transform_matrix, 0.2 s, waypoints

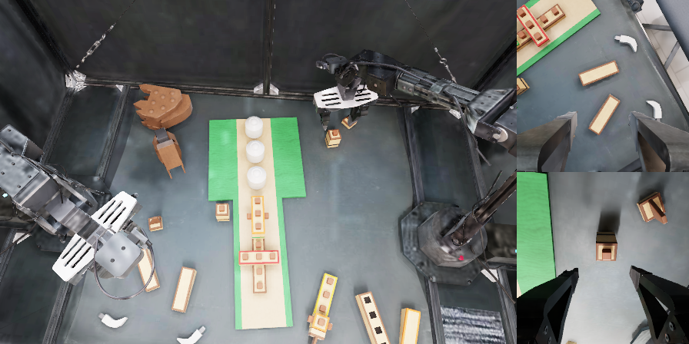R 273 -196 100, 0 0 -100, 26 -97 0, 59. L -145 209 245, -16 -30 -94, -87 49 -1, 48. Camera -260 -17 867, 44 2 -90, 8 -100 1
right matrix: 0.967 0.256 -0.001 0.273 0.256 -0.967 0.002 -0.196 -0.001 -0.002 -1.000 0.100; gripper: 0.059
left matrix: -0.457 -0.874 -0.164 -0.145 -0.819 0.486 -0.305 0.209 0.346 -0.005 -0.938 0.245; gripper: 0.048

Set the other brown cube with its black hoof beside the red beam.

right matrix: 0.969 0.249 0.001 0.275 0.249 -0.969 0.002 -0.197 0.001 -0.002 -1.000 0.089
left matrix: -0.458 -0.874 -0.164 -0.145 -0.819 0.487 -0.305 0.209 0.346 -0.005 -0.938 0.245
